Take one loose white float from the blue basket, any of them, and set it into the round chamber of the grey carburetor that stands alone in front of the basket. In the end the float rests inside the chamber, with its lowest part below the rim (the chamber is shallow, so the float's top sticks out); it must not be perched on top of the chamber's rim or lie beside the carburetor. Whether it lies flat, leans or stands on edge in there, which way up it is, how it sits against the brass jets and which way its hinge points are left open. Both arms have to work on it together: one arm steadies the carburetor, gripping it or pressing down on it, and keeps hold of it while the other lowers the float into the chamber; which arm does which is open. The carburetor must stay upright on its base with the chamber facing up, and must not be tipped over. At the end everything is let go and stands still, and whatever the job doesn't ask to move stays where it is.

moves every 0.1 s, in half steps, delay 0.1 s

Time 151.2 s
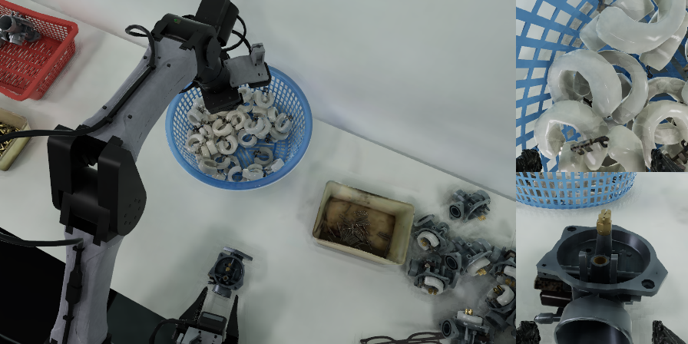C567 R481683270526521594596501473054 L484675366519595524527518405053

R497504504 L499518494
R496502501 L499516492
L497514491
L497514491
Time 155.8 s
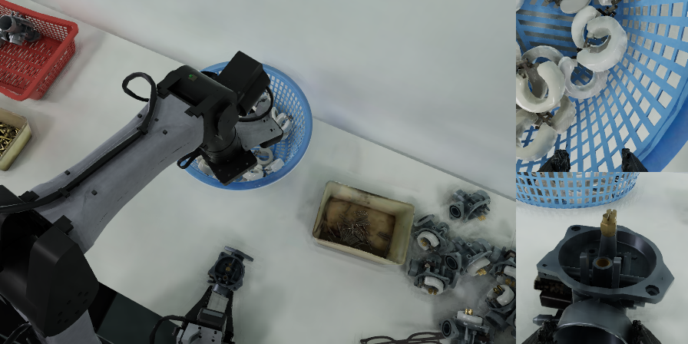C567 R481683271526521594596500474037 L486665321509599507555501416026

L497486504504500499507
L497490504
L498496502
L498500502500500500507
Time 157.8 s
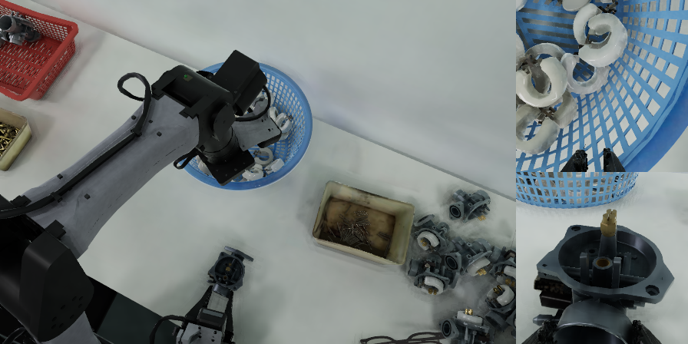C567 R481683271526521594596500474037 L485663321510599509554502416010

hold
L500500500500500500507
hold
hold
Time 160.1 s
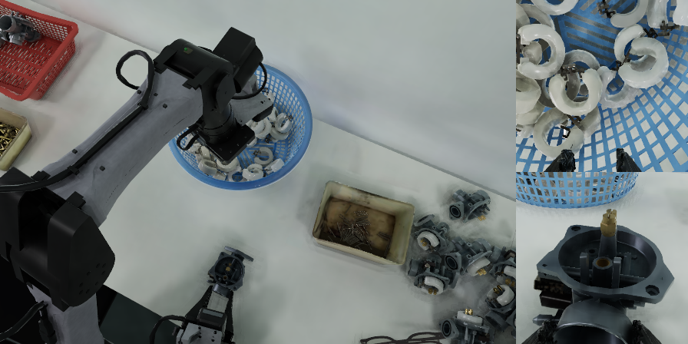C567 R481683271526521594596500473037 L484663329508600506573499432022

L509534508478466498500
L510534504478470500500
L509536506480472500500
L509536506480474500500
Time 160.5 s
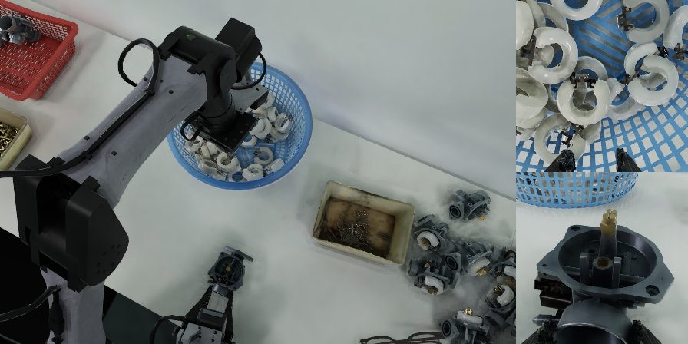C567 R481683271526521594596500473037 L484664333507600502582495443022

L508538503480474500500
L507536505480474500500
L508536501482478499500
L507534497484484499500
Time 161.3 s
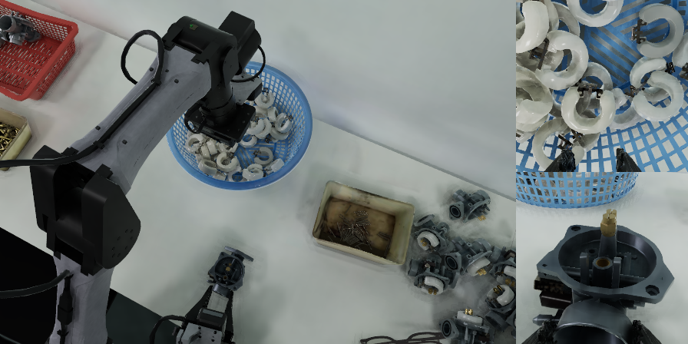C567 R481683271526521594596500473037 L484666335507600498589493454022

L509528495490494498500
L507516497492496499500
L504508499
hold
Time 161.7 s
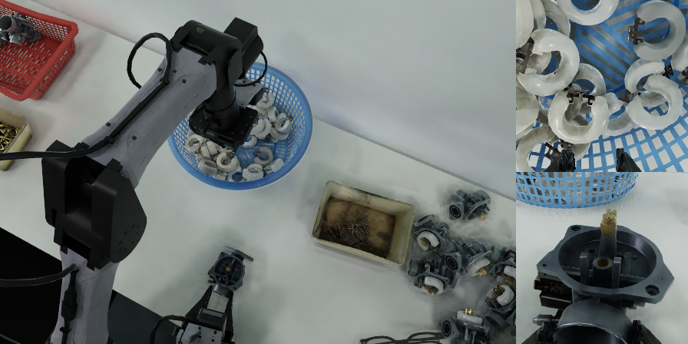C567 R481683271526521594596500473037 L485669334507600494590491457022

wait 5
L498512498500506502500
L499522494499508504500
L499532492499510506500
L499532492499510506500
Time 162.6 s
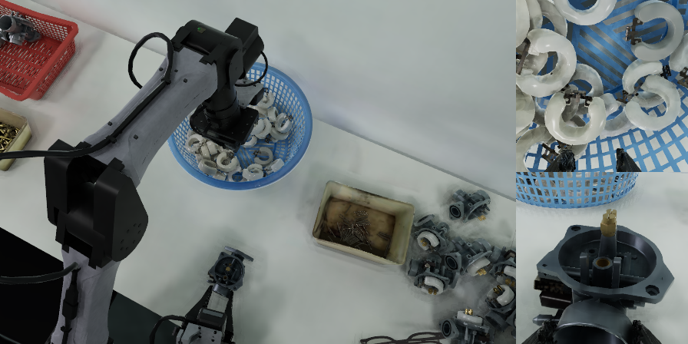C567 R481683271526521594596500473037 L485670334507599492590490458022

L501534494499512506500
L502532498501514506500
L500536498501514506500
L500542498501514508500
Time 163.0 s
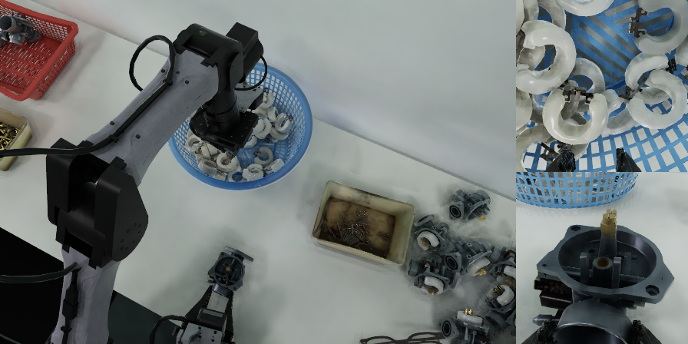C567 R481683271526521594596500473037 L485671333506599490590490457022

L501544496501516508500
L502542498503516509500
L503534496503514507500
L504528499503512507500
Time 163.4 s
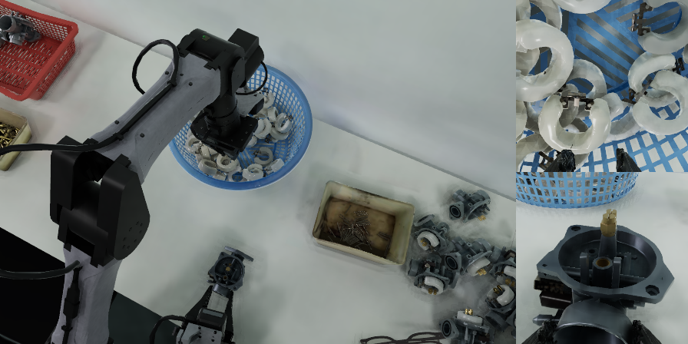C567 R481683271526521594596500473037 L484674332505599489589490455022

L502524500503512507500
L502522500505510507500
L502520500505510507500
L502520500505510507500
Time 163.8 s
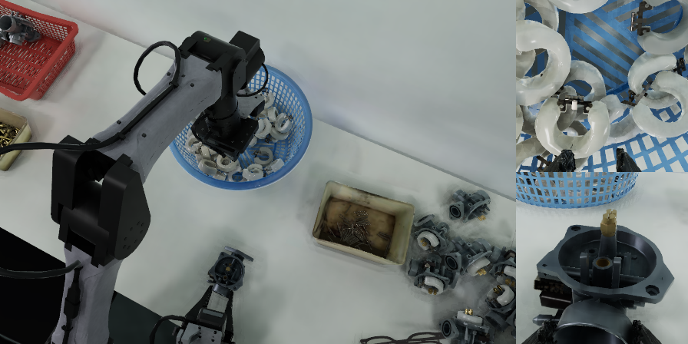C567 R481683271526521594596500473037 L484675332504599488588491454022

L502516500503508505500
L500512502502506502500
L497508504
L498504502
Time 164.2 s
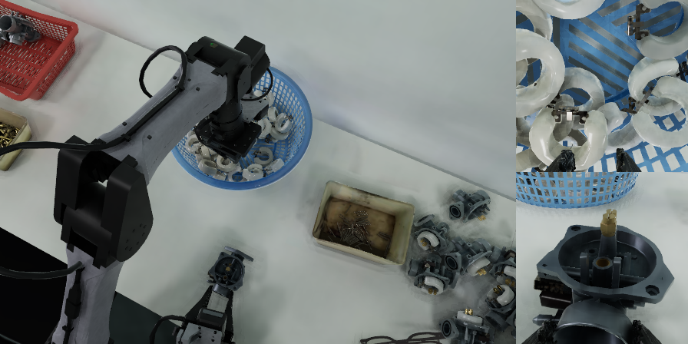C567 R481683271526521594596500473037 L485677332502599490586493450022

hold
hold
hold
L498506498
L498510498
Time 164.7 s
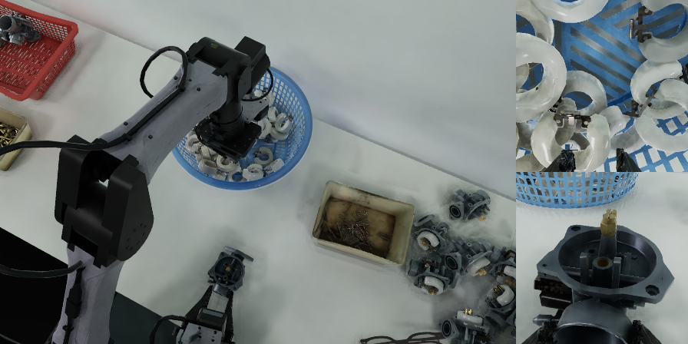C567 R481683271526521594596500473037 L485678332502599490586493449022

L500514498
L502514500
L504512501
L504512501
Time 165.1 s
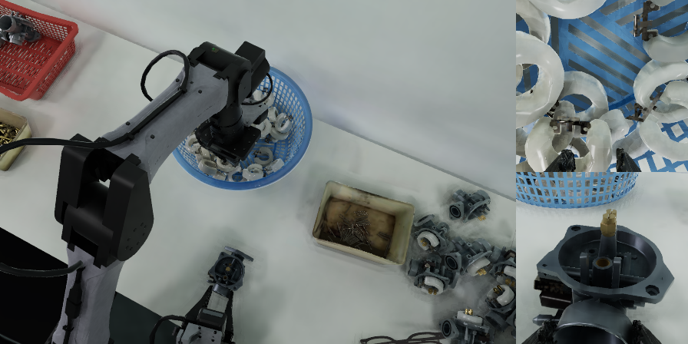C567 R481683271526521594596500473037 L485680331501599489586493450022

L504512501
L504506501
L504502501
L506494503
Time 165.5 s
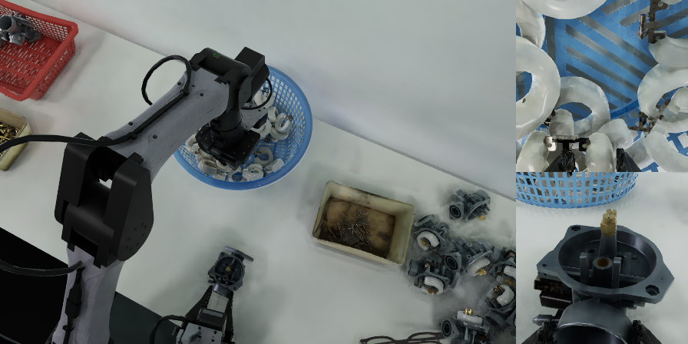C567 R481683271526521594596500473037 L484683331501599489586493450022

L506494503
L504494501
L504494501
L504494501
L504494501
L504494501
L504494501
L504494501
L502494500
L502494500
L502494502
L500494502
L500494502502498500495
L500496502502498500495
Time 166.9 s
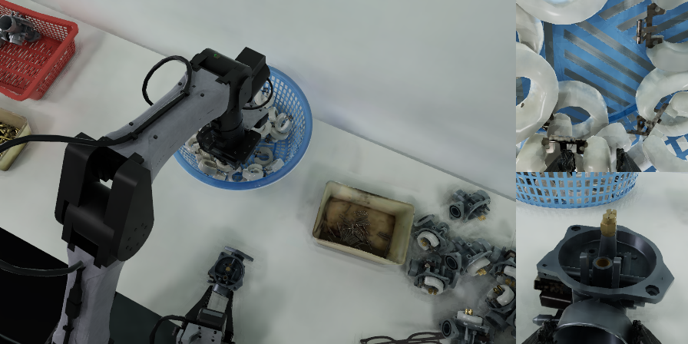C567 R481683271526521594596500473037 L485683331501599489586493449021

L500496502502500500494
L502496502502500500494
L502496500502500500494
L502496502502500500495
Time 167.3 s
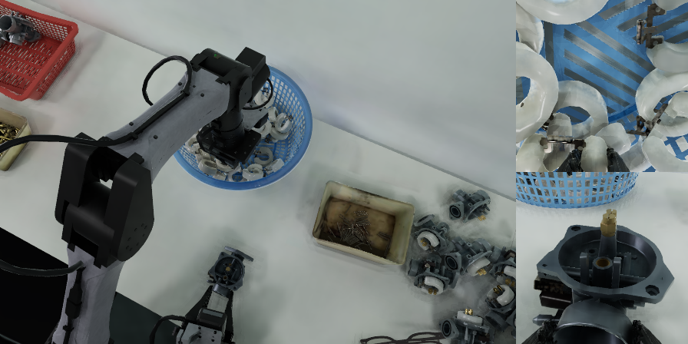C567 R481683271526521594596500473037 L485683331501599489586493450013

L500496502502500500495
L500496502502500500495
L499496504502500500495
L500496502502500498495
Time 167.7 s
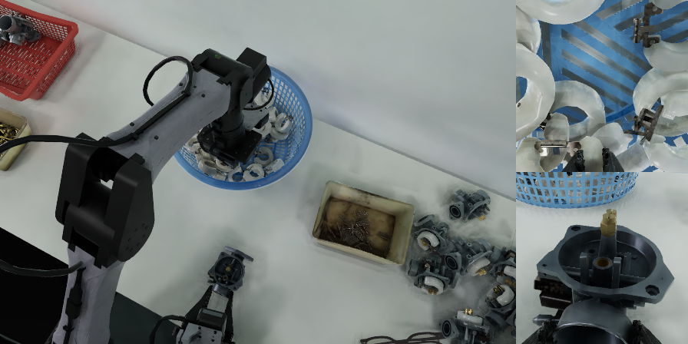C567 R481683271526521594596500473037 L485683331501599489586494450010

L500496502500500498507
L500496502
L500486502
L499478504
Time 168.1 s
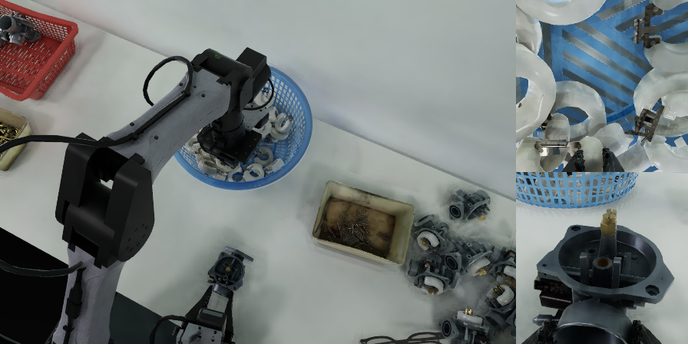C567 R481683271526521594596500473037 L485683331501599489586494450010

L498456502502500498500
L496438499502500498500
L491414492507500495500
L485394483509500495500
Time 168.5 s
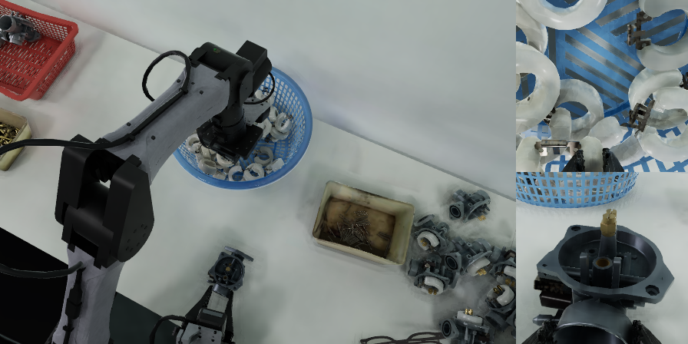C567 R481683271526521594596500473037 L486678332503600492586494450010

L474390465509500495500
L466398453509500495500
L455432435504500501500
L442468417497500506500
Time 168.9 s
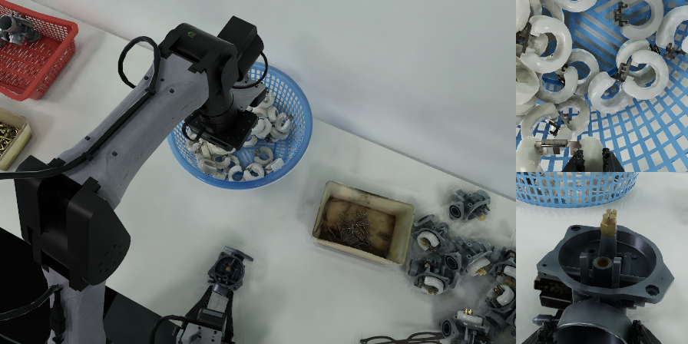C567 R481683271526521594596500473037 L484661330508600502586494449010

L448496426492500509500
L451508431495502507500
L453512435497502506500
L448514426497502506500
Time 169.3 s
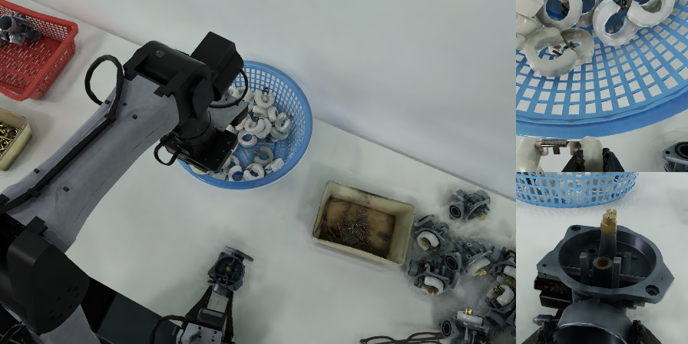C567 R481683271526521594596500473037 L476657317505600500586495449010

L449508430
L451508432501500504500
L451512432
L451520432501502506500
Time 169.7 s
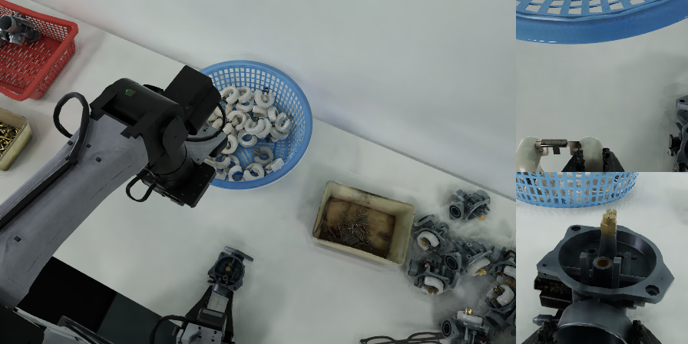C567 R481683271526521594596500473037 L467657304503600499586497449010

L451530431
L461530444
L469548456
L475568467499502504500
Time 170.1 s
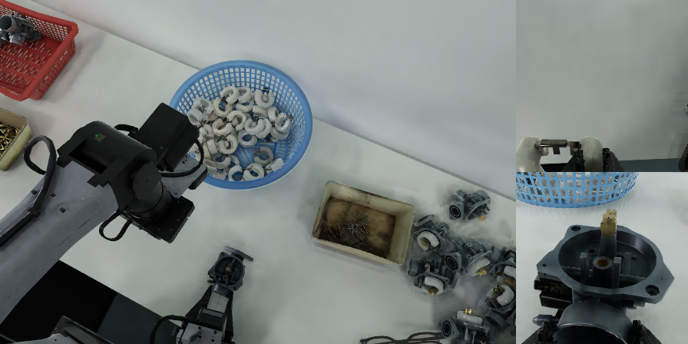C567 R481683271526521594596500473037 L460660293501600499586499449010

L483562479
L492568490
L498572500
L498576500
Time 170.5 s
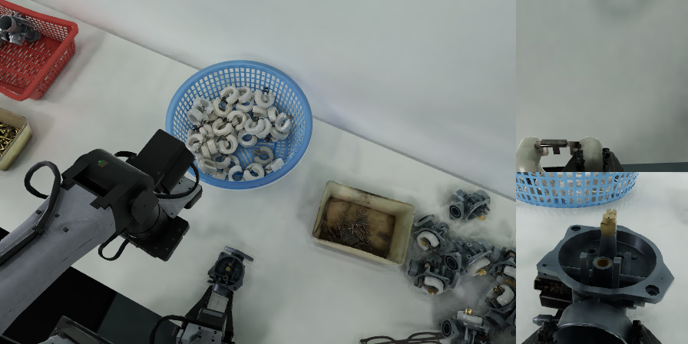C567 R481683271526521594596500473037 L457669289500600498586499449010

L498570500
L501560506
L501558504
L500554502
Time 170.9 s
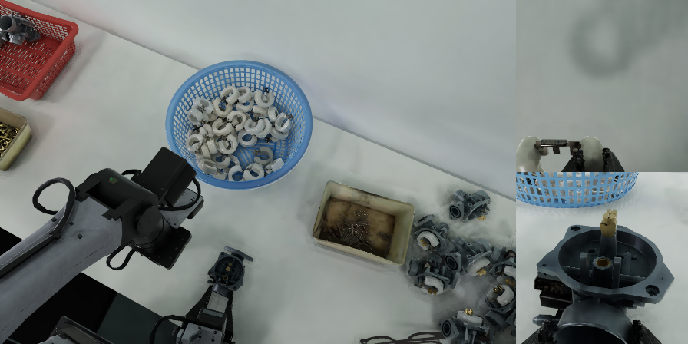C567 R481683271526521594596500473037 L456678288501600500586499449010

L498542500
L496538499
L494536497
L493540493
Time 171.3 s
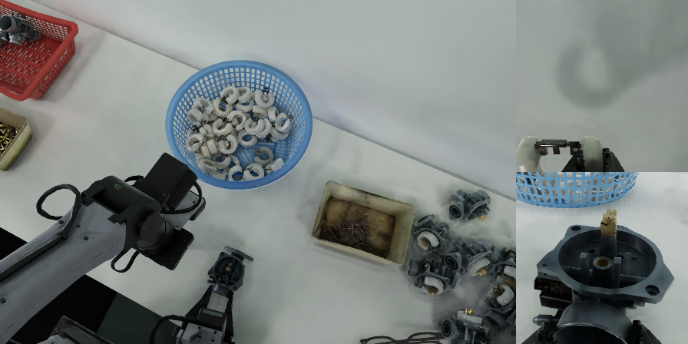C567 R481683271526521594596500473037 L457682289502600502586499449010

L492542490495500505500
L493538493495500505500
L493536493495502505500
L493534493495502503500
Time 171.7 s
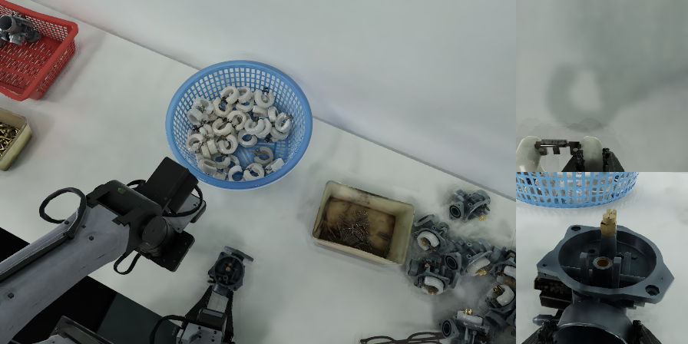C567 R481683271526521594596500473037 L457685289501600502586500449010

L494530491495502503500
L494526491495502505500
L494522491493500505500
L492522488493502505500
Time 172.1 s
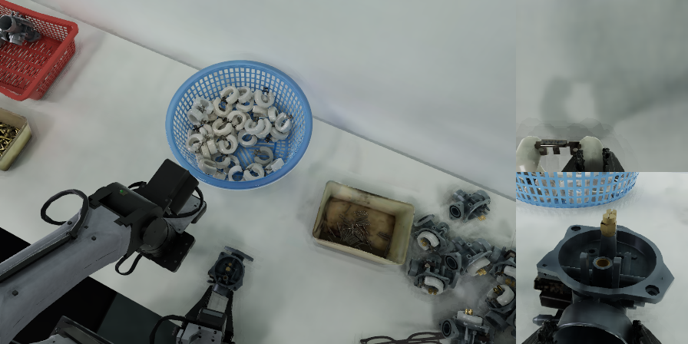C567 R481683271526521594596500473037 L457686289502600503586500449010

L492522488493502505500
L492522488493502505500
L494518489493500505500
L495510493
L498504498
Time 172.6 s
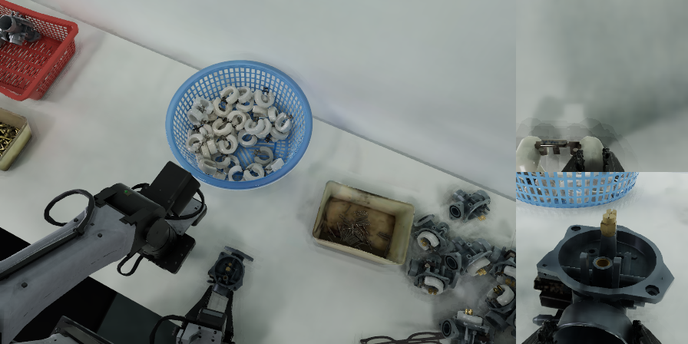C567 R481683271526521594596500473037 L456688288500600501586500449010

hold
hold
L498500498500500500514
L498500498500500500508
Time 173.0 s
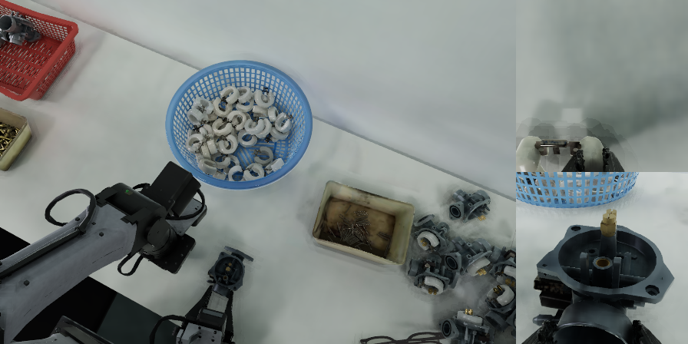C567 R481683271526521594596500473037 L456689288500600500586500449012

hold
hold
hold
hold
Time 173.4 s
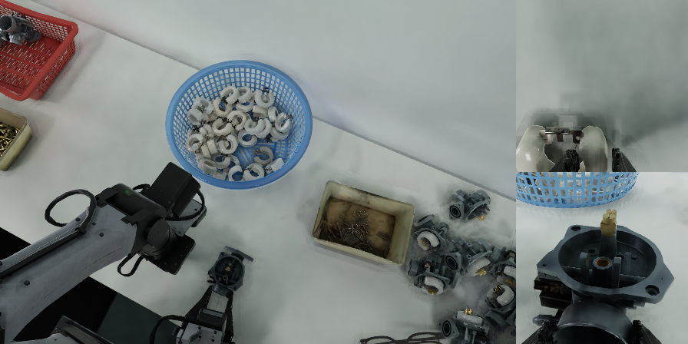C567 R481683271526521594596500474037 L456689288499600500586500449018

hold
L500490500
L500482500
L500470500504494499533
L498460500509488497533
L494454497517476497519
L492454497523468496500
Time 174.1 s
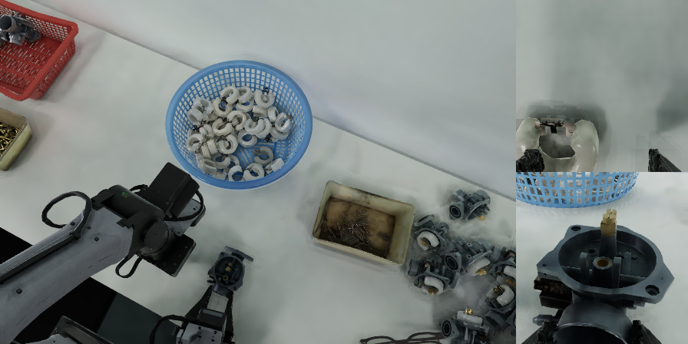C567 R481683271526521594596500474037 L456686288501600503587501451051

L487460492523460496500
L482470487523456496500
L480472488521452496500
L479472490523452494500
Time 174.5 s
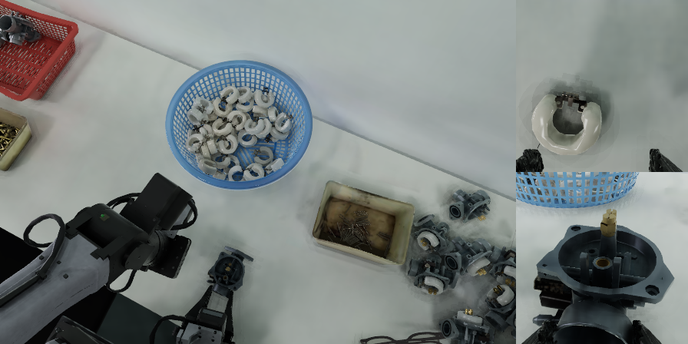C567 R481683271526521594596500474037 L456680287503598517594503465051

L483474495521456494500
L483478495517462493500
L486486498511472496500
L488494498506480499500
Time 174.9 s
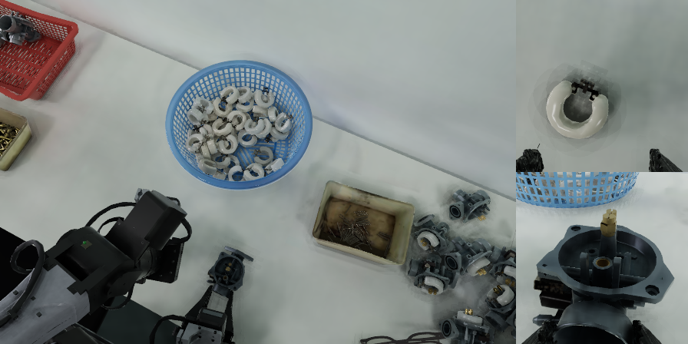C567 R481683271526521594596500474037 L455677286503596529599502483051

L490498498502488500500
L492498499502492500500
L492496499
L492496499
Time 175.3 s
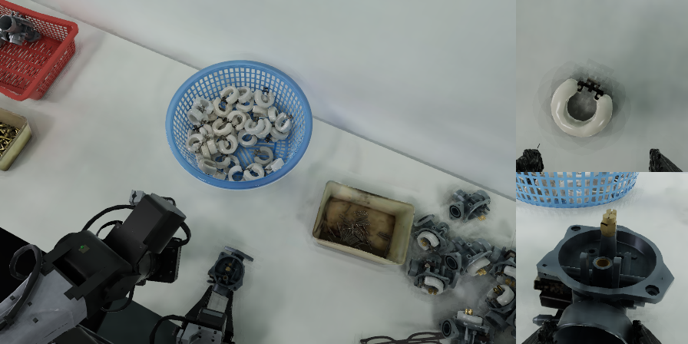C567 R481683271526521594596500474037 L454677286502595530599501488051

L492496499
L494498499
L496500497
hold
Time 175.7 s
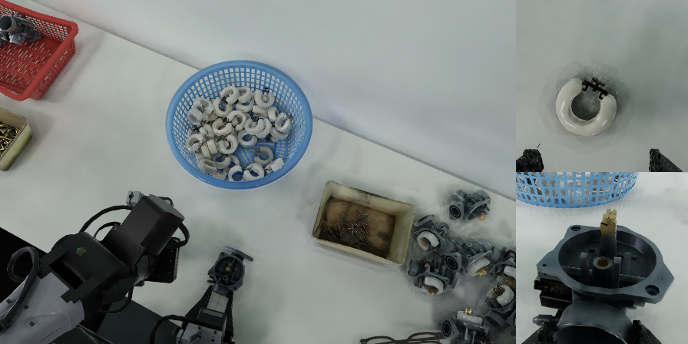C567 R481683271526521594596500474037 L454676286502595531599501489051

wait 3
L499510506498498500500
L496522510494496499500
L496530511492494499500
L500534514492494499500
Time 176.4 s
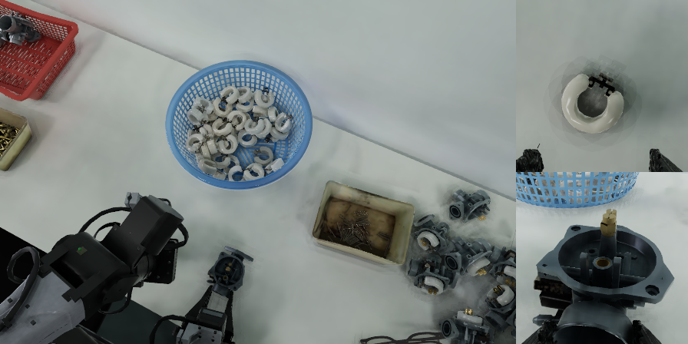C567 R481683271526521594596500474037 L452678285500596529600503492051

L509528518495498495500
L513522519497500491500
L513520519497500491500
L515520517498500489500
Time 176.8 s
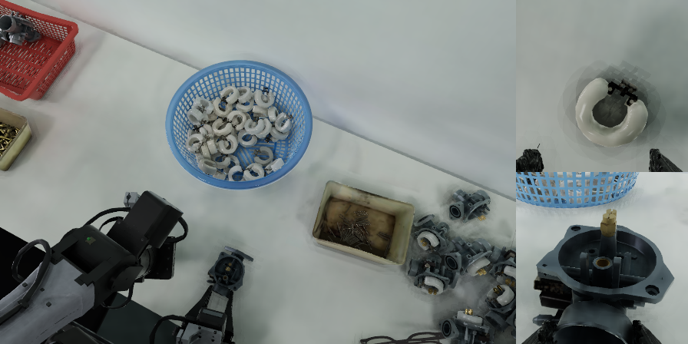C567 R481683271526521594596500474037 L450682286496597526600505496051

L517520517495502491500
L516520515495502491500
L516514513497504491500
L518508511500504490500
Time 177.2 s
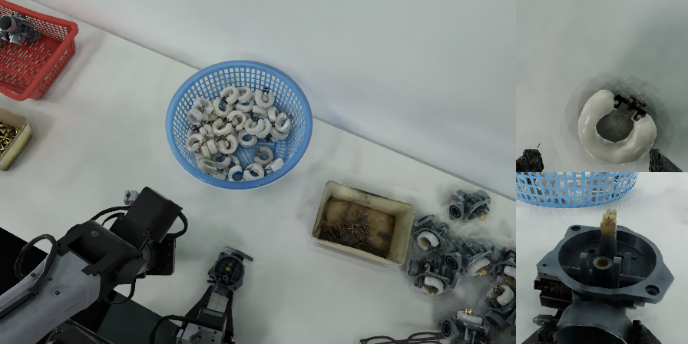C567 R481683271526521594596500474037 L449684287496597524600505499051

L517506509499506492500
L517506507497506491500
L515506507497506491500
L515506507497506491500
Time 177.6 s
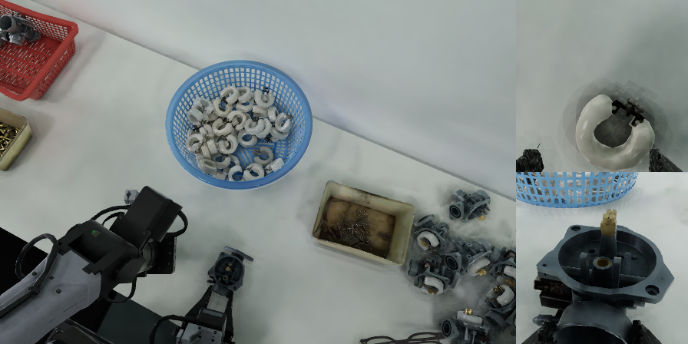C567 R481683271526521594596500474037 L450685288496597524600504499051

L513504504499504494500
L511502504499504496500
L508500501
L504500501
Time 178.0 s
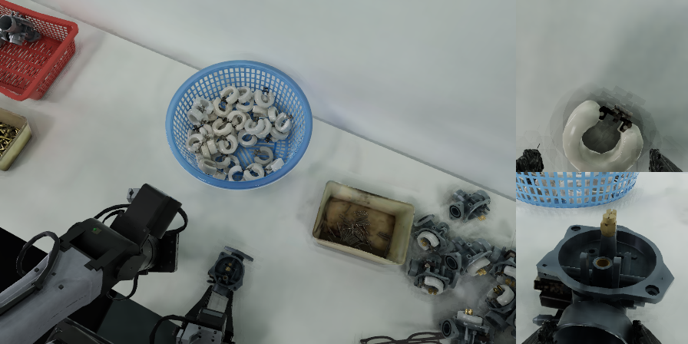C567 R481683271526521594596500474037 L451685288500597523600501497051

hold
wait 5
L499502504
L501508504
L501514506
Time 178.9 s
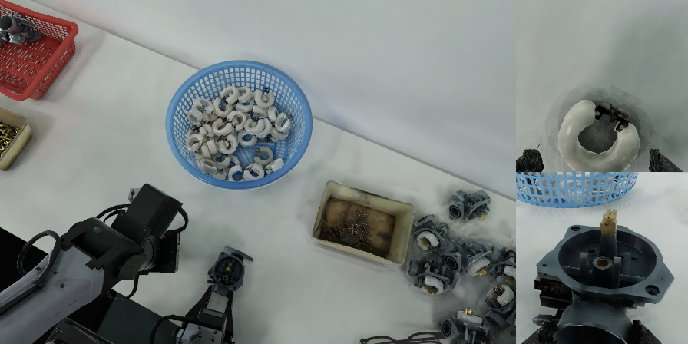C567 R481683271526521594596500474037 L452686288500597523600501496051

L501518506
L499518506
L497520504
L496522501
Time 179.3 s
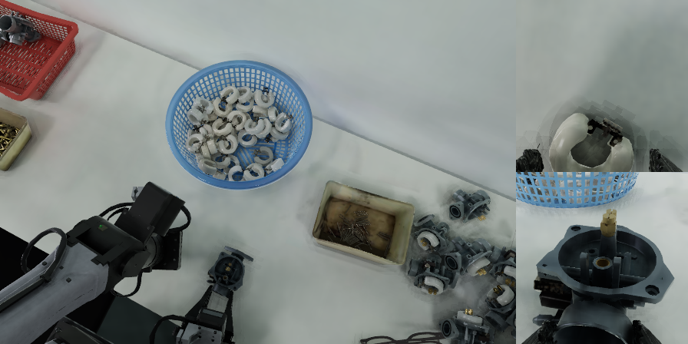C567 R481683271526521594596500474037 L452687290501597523600500496051

L494518499
L494514499
L494508499
L494508497
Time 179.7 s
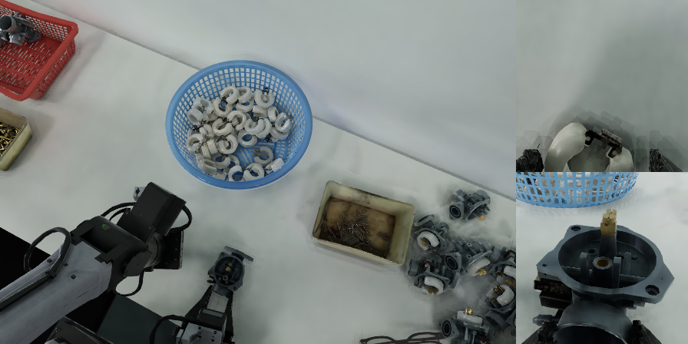C567 R481683271526521594596500474037 L453689290501597524600500496051

L493508495
L493508495
L493508495
L496506497
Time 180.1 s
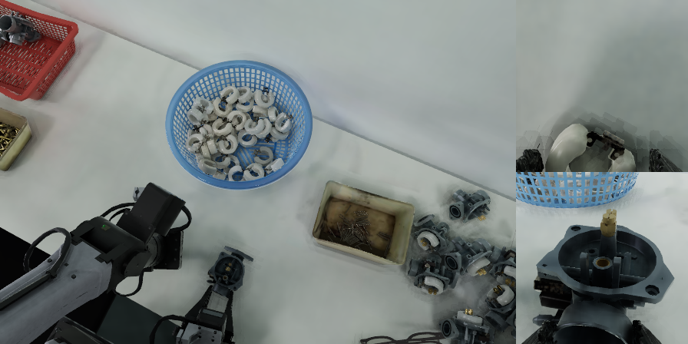C567 R481683271526521594596500474037 L452689290501597523600500496051

hold
hold
hold
hold
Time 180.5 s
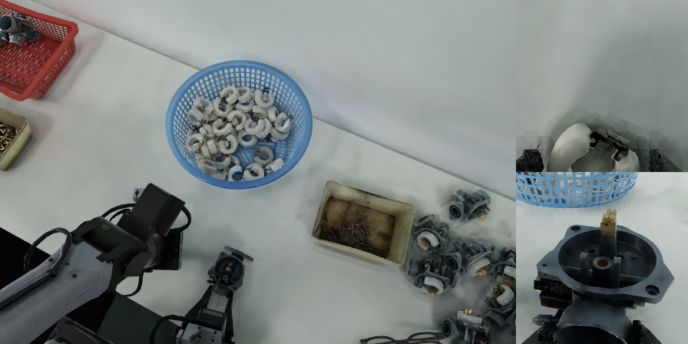C567 R481683271526521594596500474037 L452690290500597523600501496051

L500500498500500500495
L500498498500500500495
L500498498500500500494
L500496498500500500494
L501486496500500500494
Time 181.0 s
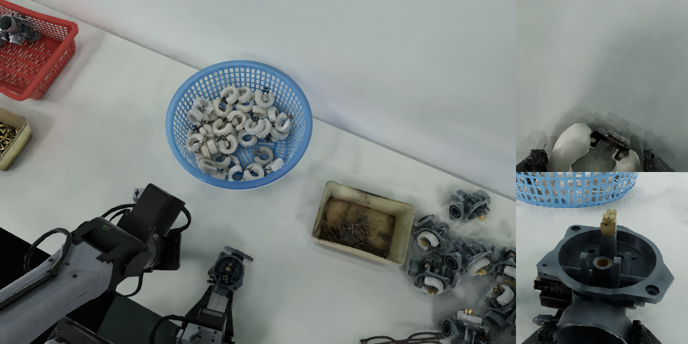C567 R481683271526521594596500474037 L452690290500597523600501496045

L501476494500500500494
L504452490500508502494
L510430488498514502494
L520406489497524504495
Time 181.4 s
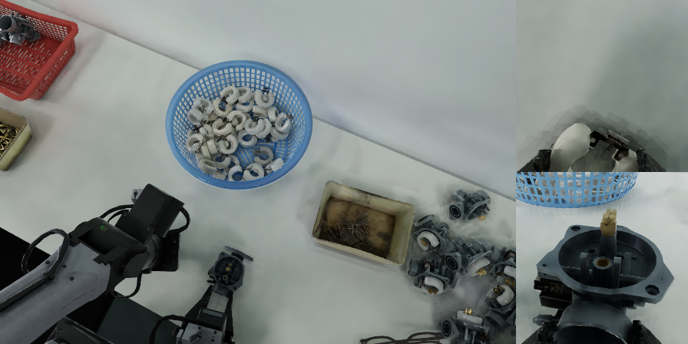C567 R481683271526521594596500474037 L452688289500597523600501496040

L525396486493534507507
L516420480491530506500
L513424474488534510500
L512422468486540512500
